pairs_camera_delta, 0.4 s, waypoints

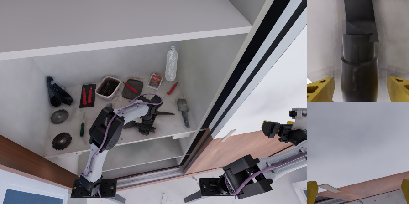R 506 87 669, -2 -39 92, 100 3 4, 94. L -35 152 969, -1 57 82, 32 -77 55, 59. Camera 906, 1 -57 -82

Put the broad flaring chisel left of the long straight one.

R: position x=+0 y=+0 z=+0 | L: position x=-1 y=+3 z=+1 rotation rx=-0.4 ry=-0.1 rz=+0.0 grip=+1
